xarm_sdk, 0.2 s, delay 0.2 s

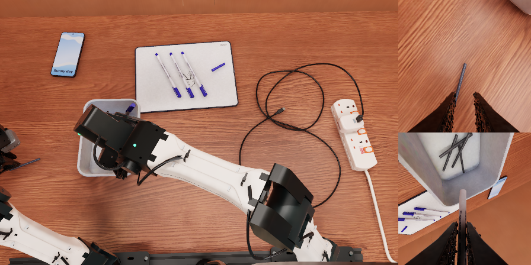R 314 196 174, 61 26 -75, 14 89 43, 8. L 263 493 61, 20 -40 -89, -82 -57 7, 19. Camera 7 24 905, 35 -1 -93, -3 -100 0
right.set_servo_cartesian([314.2, 195.9, 173.8, 150.4, 30.4, 155.1])
right.set_gripper_position(74)
left.set_servo_cartesian([263.1, 493.4, 60.7, 175.6, -26.4, -53.4])
left.set_gripper_position(172)

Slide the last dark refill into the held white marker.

right.set_servo_cartesian([319.7, 200.8, 169.7, 152.5, 32.6, 156.0])
right.set_gripper_position(17)
left.set_servo_cartesian([258.3, 519.3, 52.0, 178.9, -25.9, -56.0])
left.set_gripper_position(176)
